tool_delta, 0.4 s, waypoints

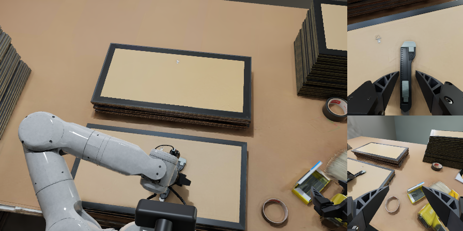R 421 839 300, -18 58 80, 98 0 22, 80. L -5 1026 412, 13 94 31, 93 -1 -38, 49. Camera 1098, 0 84 54, 100 0 0

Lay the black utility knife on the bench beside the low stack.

L497499508500500500451
